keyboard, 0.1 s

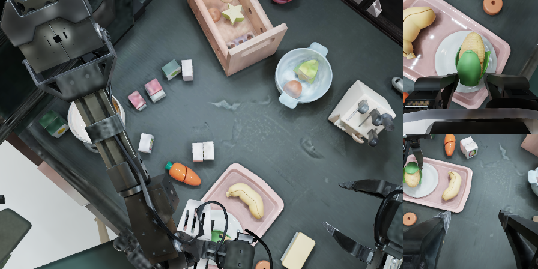R 212 542 -48, -64 70 32, 44 -1 90, 63. L -4 692 -131, 29 95 -15, -17 -10 -98, 37. Camera 731, -1 99 13, 100 1 0

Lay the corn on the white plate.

L> f3 w1 x37
